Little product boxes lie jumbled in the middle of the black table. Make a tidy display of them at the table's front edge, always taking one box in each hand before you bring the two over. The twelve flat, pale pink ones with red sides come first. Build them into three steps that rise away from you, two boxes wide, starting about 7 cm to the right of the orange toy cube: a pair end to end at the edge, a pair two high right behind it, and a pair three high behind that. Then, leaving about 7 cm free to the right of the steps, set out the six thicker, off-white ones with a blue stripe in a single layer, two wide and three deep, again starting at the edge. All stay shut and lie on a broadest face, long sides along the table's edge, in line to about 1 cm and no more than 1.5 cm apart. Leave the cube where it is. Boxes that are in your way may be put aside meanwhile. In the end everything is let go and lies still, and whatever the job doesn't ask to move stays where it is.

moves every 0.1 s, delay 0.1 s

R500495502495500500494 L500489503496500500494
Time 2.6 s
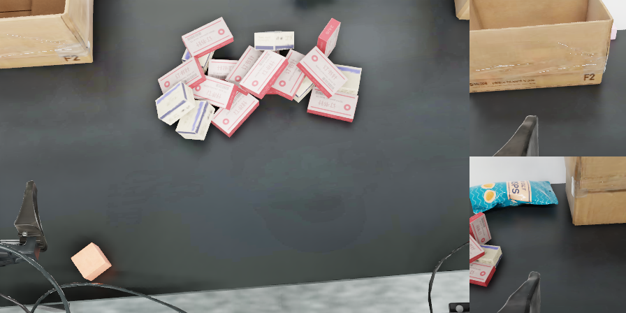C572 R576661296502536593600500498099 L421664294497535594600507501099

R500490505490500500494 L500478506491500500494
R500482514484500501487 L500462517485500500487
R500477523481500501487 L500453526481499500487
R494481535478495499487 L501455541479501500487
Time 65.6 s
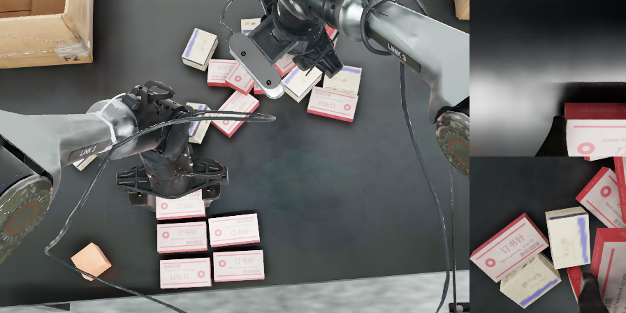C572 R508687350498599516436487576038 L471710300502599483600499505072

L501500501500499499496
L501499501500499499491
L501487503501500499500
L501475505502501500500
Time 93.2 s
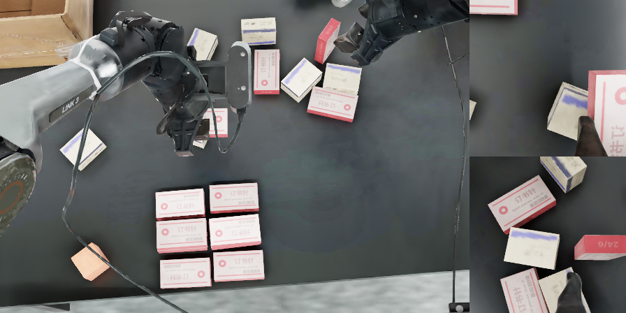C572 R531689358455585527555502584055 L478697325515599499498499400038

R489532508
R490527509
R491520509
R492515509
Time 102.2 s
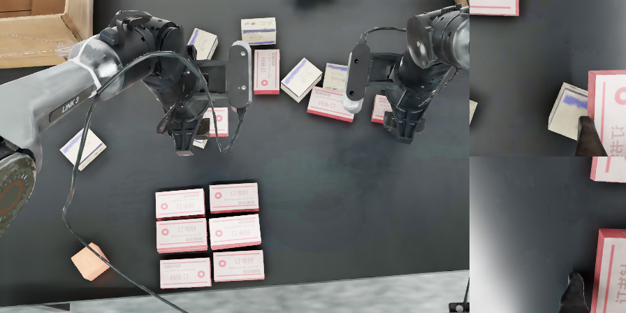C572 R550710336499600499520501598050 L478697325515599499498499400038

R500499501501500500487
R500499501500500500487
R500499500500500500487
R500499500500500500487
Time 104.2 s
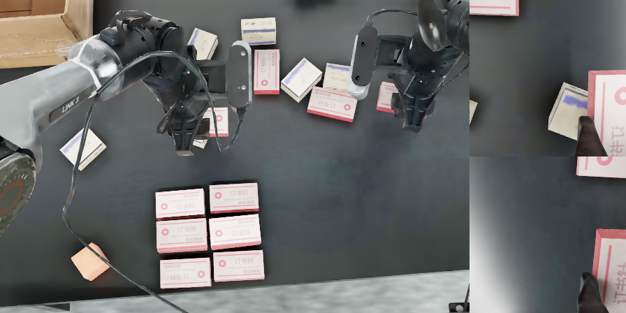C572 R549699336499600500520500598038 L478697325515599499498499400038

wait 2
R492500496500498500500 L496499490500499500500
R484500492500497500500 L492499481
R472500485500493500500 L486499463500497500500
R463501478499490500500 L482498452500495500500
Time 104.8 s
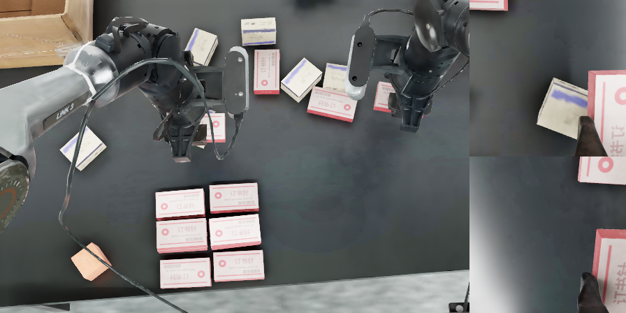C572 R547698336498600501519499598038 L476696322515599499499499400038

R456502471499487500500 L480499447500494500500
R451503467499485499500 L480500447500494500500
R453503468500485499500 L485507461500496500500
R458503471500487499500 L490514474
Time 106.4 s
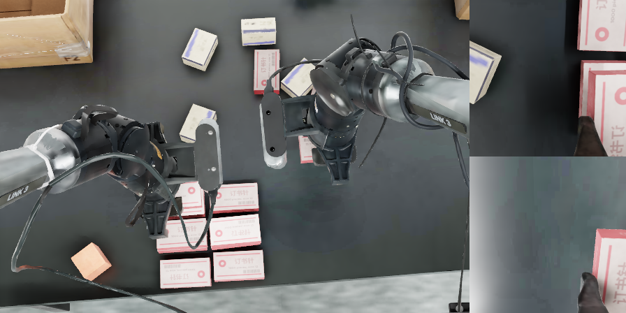C572 R520698319499600500492500600038 L469699300515599500506499400038

R501502498
R501502498
R500501499
hold
hold
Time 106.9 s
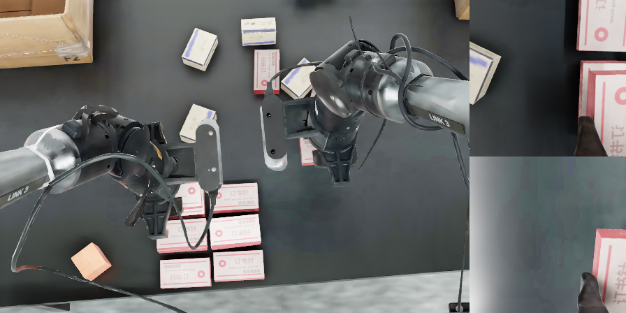C572 R520698318500600499492501600038 L469699300515599500506499400038

hold
L500507501
L500513501
L500517500
L499519499
L499518499
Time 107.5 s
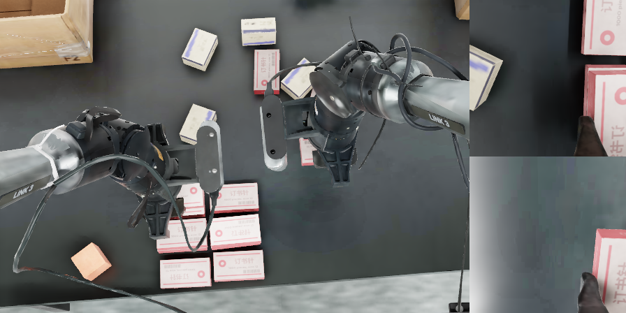C572 R520698318500600499492501600038 L469702300516599501506500400038

L499516499
L499512498
L498508498
L498506498499499501514
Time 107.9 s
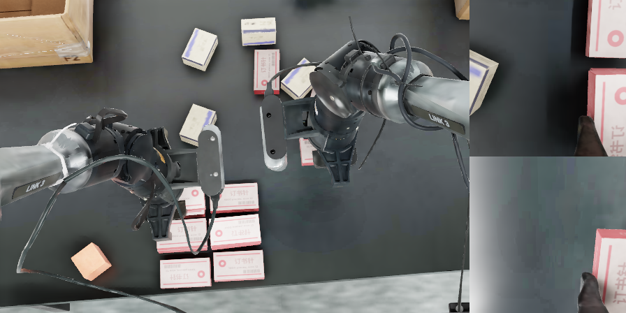C572 R520698318500600499492501600038 L469705300516599501506500400038

L498505498
L498505498499499501496
L498504498498500501491
L499492500499500501500
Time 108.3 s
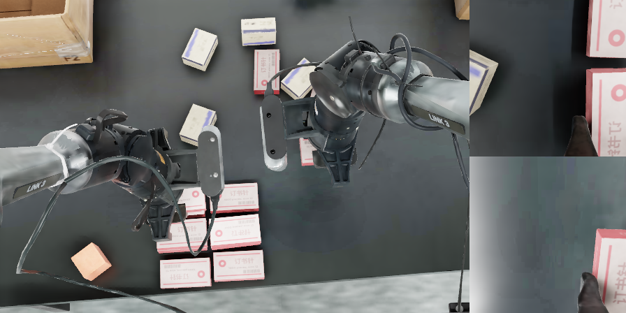C572 R520698318500600499492501600038 L469705300516599501506500400043

L500480502500501500500
L494475509500497500500
L489474518500494500500
L479480533499484501513
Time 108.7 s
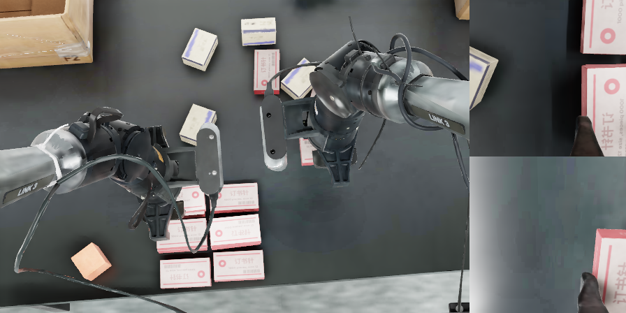C572 R520698318500600499492501600038 L468701301515599500508499400041

L473485545498476502513
L474486557498466502506
L478487562497461503500
L492488563496457503500
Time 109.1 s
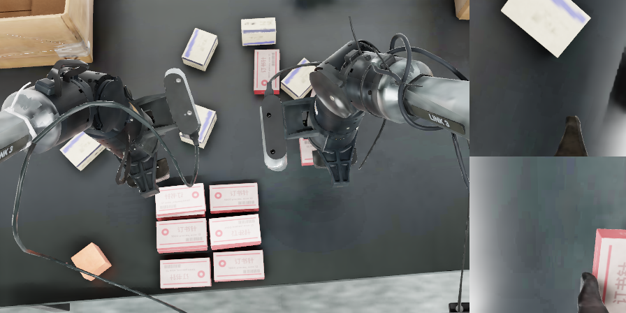C572 R520698318500600499492501600038 L461697315514599503535498406053

L504487562496456502500
R491498497 L520487559497457502500
R481497493 L532487556497459501500
R465494487 L537488548498466501500
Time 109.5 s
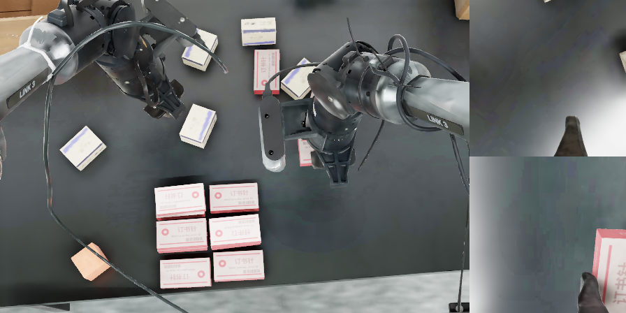C572 R518698318499600500492500600038 L466693338511599505578495438053

R453492482 L537489540499472501500
R446490478 L529491530499480502500
R443489476 L522493523499485502500
R451491478499501499500 L510495513500492502500
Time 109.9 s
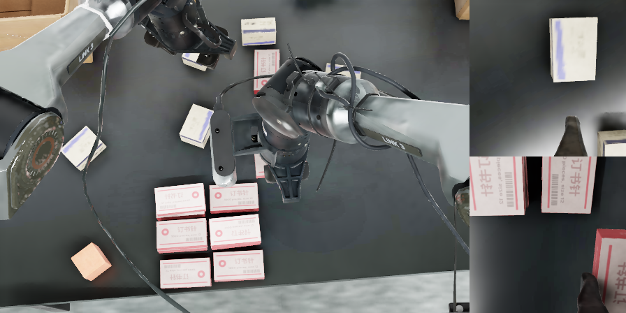C572 R502696313498600501491499600038 L478692349509599506591494458053

R460494481 L503495507500496502500
R474500485 L499496504
R483505488 L498495504
R494509492 L498495503
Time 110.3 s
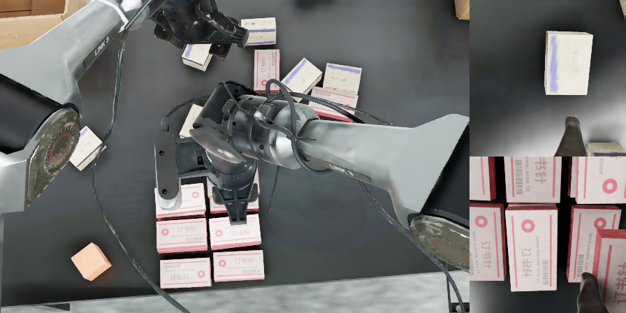C572 R487695306498600500491499600038 L480692351508600506593494463053

R501511495 L498495503
R503507498 L498496503
R503504498 L499498502
R503502499
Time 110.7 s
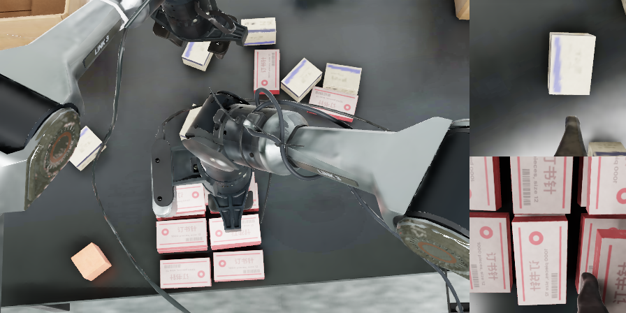C572 R488698305499600500492500600038 L479691351507600506593496463053

R503501499
R503502499
R503502499
R502501499
hold
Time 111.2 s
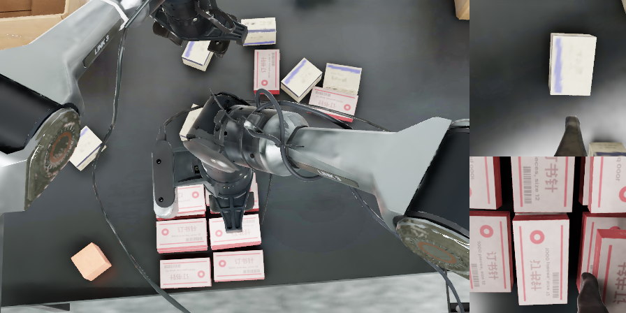C572 R488698305500600500492500600038 L479691351507600506593496463053

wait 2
R500507499500500501500
R500513499
R499516499
R499516500
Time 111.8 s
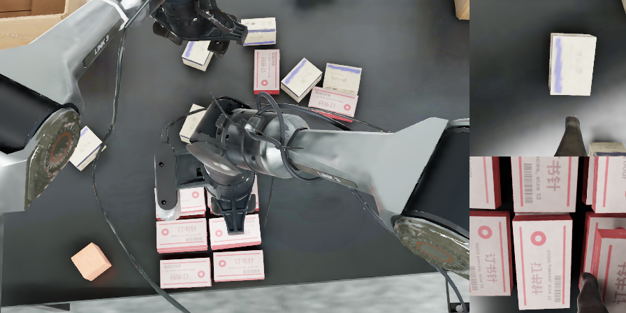C572 R488701304499600500492500600038 L479691351507600506593496463053

R499514500
R499512500
R499508500
R500504500
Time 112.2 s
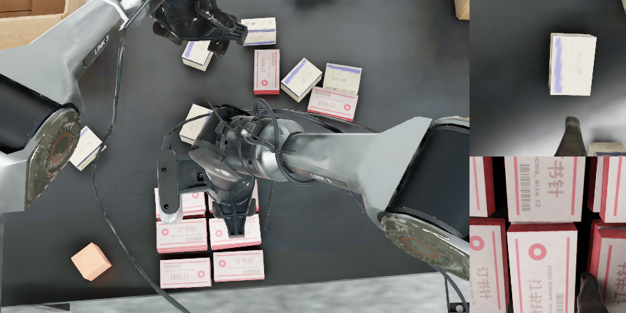C572 R488705304499600500492500600038 L479691351507600506593496463053

R500501500500500500514
hold
R500500500500500500496
R500500500500500500491
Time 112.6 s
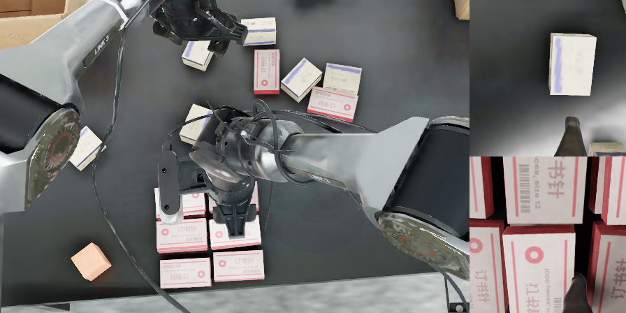C572 R488705304499600500491500600045 L479691351507600506593496463053

R499489501 L509498500502496499500
R498478501500500501500 L518496500503493499500
R501471498499501501500 L534492500506486498500
R503468494 L545489501508481496500
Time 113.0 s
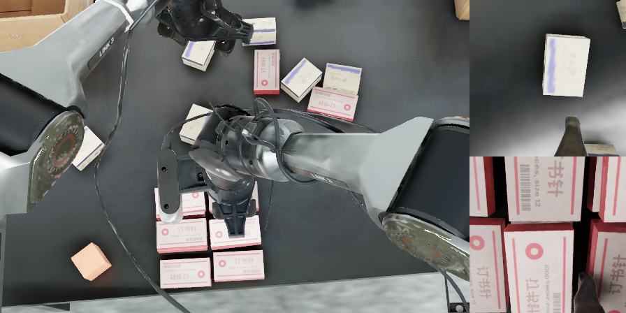C572 R488702304498600500492500600041 L484690351507599509595496470053

R509469490498501501529 L550491501509479495500
R515472487498501500529 L549493502509478495500
R518479487498500499515 L536503503507484496500
R517484490499500498500 L523511504505489497500
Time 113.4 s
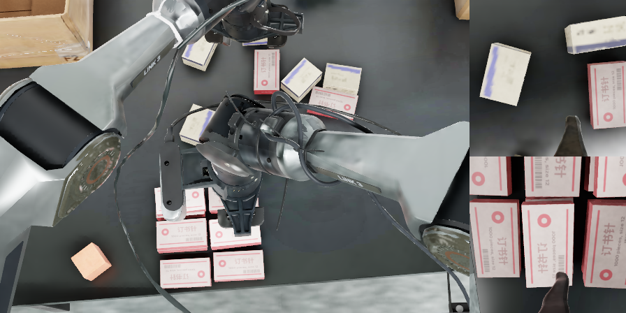C572 R492693302498600501492499600069 L500687351507598520599494492053

R511490493 L511511504503495498500
R506494496 L504506505502498499500
R504496497 L502501504
R503497497 L502499504
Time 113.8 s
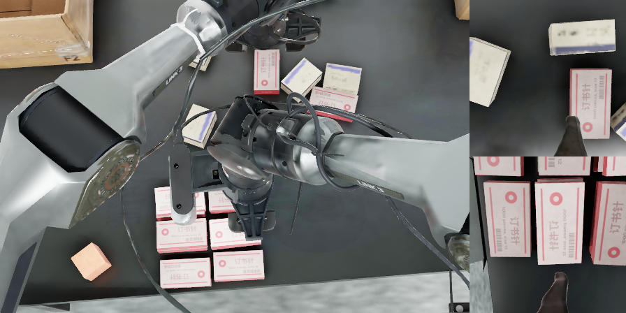C572 R494691301498600500492500600069 L502690351507597521600494495053

R503497497 L501499503
R502497498 L501499503
R502497498 L500500503
R501498499
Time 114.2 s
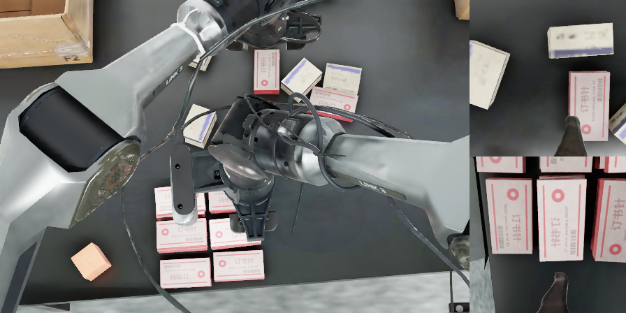C572 R494691301499600500492500600069 L502690352507597522600494495053

hold
hold
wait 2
L498513500496499502500
L496526500493499504500
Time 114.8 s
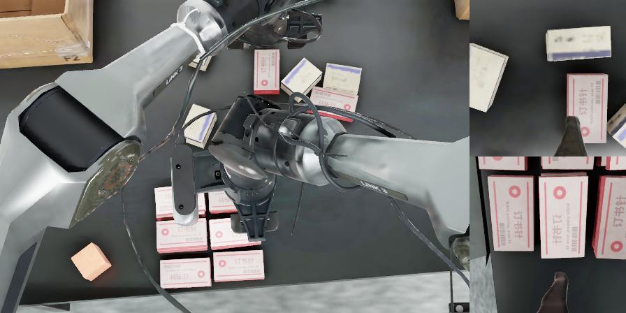C572 R495691301499600500492500600069 L503690352507597523600494495053

L495538500491499505500
L494543500490499506500
L498537502493500504500
L500529503496500501500
